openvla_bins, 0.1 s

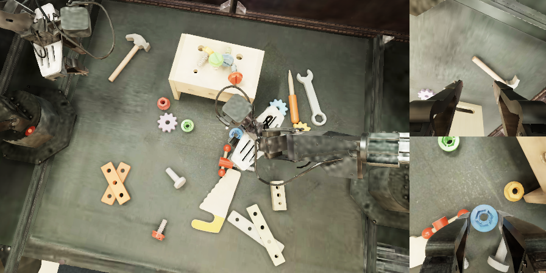R 78 -5 652, -38 -10 92, 62 -76 18, 33. L -293 -182 628, 31 10 95, -20 -97 17, 42. Camera 695, 0 -22 -98

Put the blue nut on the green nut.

110 125 127 127 130 141 0 128 131 130 125 127 129 194
